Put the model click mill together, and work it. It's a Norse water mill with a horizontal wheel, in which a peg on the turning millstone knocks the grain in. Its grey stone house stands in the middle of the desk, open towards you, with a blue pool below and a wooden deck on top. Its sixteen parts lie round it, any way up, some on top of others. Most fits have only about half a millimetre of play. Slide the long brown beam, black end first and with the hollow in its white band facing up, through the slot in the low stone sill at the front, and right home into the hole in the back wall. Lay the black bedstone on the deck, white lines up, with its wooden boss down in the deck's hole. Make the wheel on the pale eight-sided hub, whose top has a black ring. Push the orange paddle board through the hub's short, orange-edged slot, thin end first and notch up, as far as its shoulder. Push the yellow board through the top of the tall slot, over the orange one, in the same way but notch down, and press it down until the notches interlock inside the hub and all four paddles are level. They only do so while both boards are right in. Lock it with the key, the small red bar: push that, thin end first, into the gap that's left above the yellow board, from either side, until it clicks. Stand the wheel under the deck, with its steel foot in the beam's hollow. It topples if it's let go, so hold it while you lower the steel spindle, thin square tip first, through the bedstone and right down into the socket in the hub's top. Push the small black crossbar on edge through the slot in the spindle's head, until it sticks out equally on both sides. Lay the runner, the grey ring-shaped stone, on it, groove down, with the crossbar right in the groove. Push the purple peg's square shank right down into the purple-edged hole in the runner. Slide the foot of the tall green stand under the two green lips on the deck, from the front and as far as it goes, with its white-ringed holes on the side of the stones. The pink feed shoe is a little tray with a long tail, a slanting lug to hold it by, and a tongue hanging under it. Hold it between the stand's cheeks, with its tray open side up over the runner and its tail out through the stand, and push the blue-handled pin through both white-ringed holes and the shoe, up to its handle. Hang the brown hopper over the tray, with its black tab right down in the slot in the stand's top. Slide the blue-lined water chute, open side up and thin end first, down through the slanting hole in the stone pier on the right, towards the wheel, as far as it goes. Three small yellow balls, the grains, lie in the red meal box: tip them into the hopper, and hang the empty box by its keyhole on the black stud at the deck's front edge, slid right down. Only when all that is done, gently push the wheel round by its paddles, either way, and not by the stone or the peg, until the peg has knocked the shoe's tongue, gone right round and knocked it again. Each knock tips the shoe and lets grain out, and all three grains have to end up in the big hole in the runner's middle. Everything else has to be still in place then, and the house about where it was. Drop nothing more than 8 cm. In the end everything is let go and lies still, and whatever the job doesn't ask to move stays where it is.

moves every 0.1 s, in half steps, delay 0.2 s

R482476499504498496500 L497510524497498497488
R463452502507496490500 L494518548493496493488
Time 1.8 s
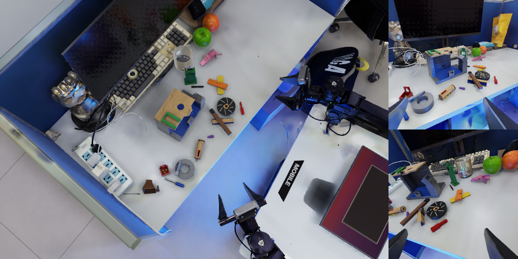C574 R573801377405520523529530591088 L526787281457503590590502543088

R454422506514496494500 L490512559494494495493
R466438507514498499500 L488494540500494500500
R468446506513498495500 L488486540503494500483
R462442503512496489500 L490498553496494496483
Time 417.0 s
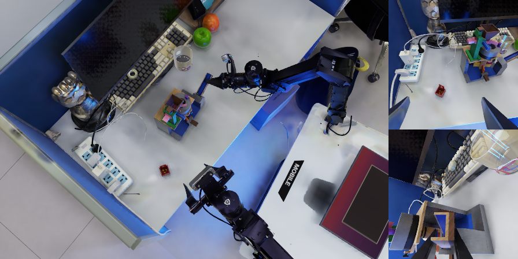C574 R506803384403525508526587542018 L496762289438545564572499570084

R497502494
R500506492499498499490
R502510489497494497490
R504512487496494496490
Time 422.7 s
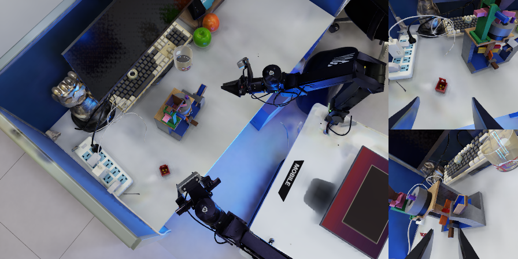C574 R521794375405530507528575560028 L488784288447549569579499561061

R524470506526494492500 L475568504499518501500
R516484503520496493500 L485538505500514503500
R516486503519496491500 L485534505502514504500
R520480505522494490500 L479548505502516504500
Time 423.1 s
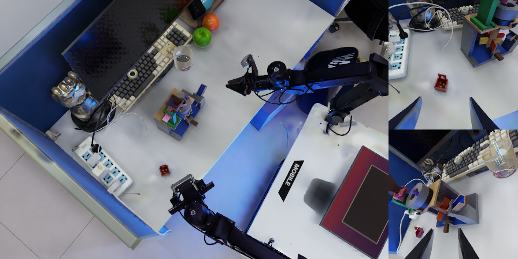C574 R525790375406533508529566570028 L484794288453550573584499555055

R522472506526494489500 L476568503499518501500
R516484503518496492500 L485540505500514503500
R517486505519496491500 L483538506502514504500
R520480505522496490500 L478548507502516504500
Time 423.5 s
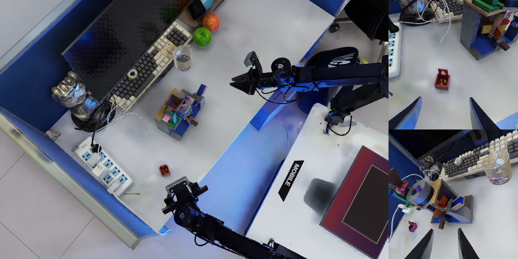C574 R528785376407536509529555578028 L479805288459551576588499548055

R523472507528496490500 L473562506500516503500
R517484505518496492500 L483534506502514504500
R519486503519496491500 L484534512502512504500
R521478503522494490500 L477546520502512504500
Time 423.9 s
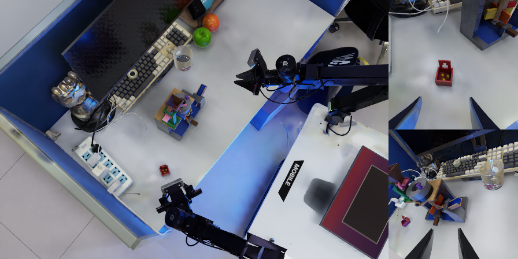C574 R531781376409539511528543586028 L475816289465551579591499541055

R524468506528494490500 L473562518500510503500
R516482503518496492500 L484532512501508501500
R523480505522496490500 L495504506503506503500
R529470504526494489500 L502492504
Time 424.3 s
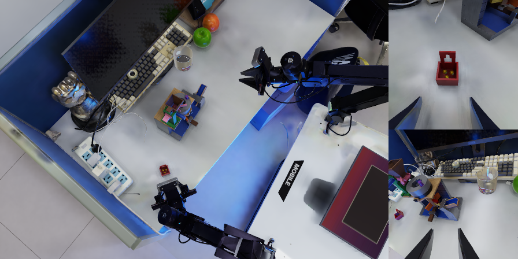C574 R535776377410541512527531591028 L471826291469552580593500536055

R526466504525494490500 L503496503
R523478505519496491500 L503498503
R523484505517498491500 L503498503
R520482505514498494500
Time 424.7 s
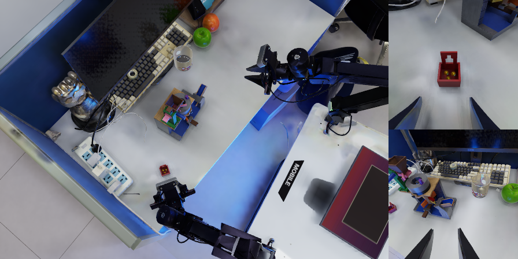C574 R539770377411544515524517596028 L470826291470551581594500535055

R514484505513498495500
R513488504510498495500
R512488505510498495500
R512488505508500497500
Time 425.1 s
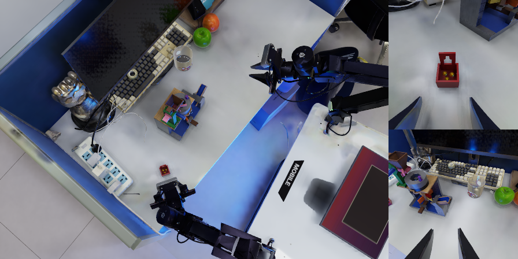C574 R542767377412545517523508597028 L471826292471550581594500534055

R510490504508500497500
R510490504507500495500
R506494503506500497500
R503498503
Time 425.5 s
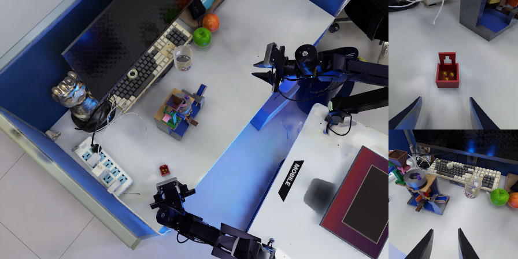C574 R544764378413546518522503598028 L471826292471550581594500534055

hold
hold
hold
L495508514
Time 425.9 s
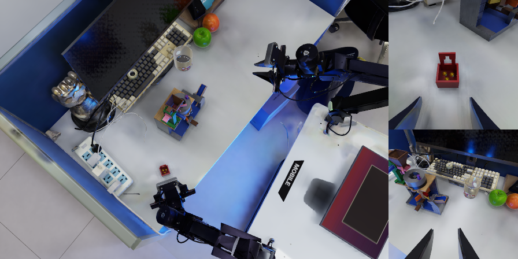C574 R544764378413546518522502598028 L471826292471550581594500534055

L493516526
L494514524
L491512519
L488510516
L491512513
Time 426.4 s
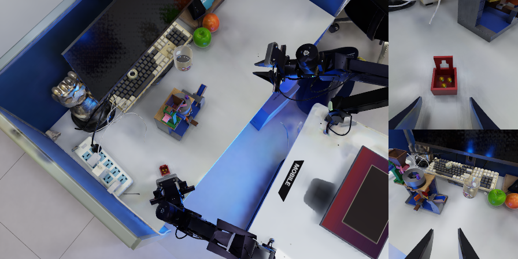C574 R545764378413546519522501598028 L470828296472550582595500533055

L492508512499496499500
L493506510
L492508509
L493510510
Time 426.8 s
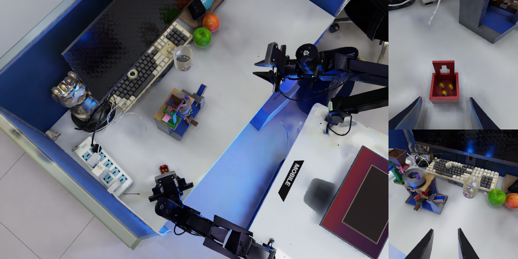C574 R545764378413546519522501598028 L469830298471550582594500533055

L493508510
L495504506
L496502499
L497502497500496500465
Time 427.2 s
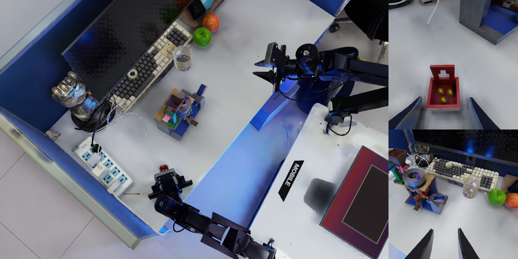C574 R545764378413546519522501598028 L468831301471550582594500533055

L497502497500496500465
L499502499499498499479
L500502497499498499487
L501504499499498499487
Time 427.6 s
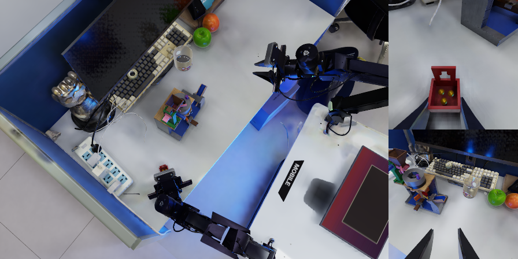C574 R545764378413546519522501598028 L467831301470550581594500534034

L501502499499500499487
L500502497
hold
hold
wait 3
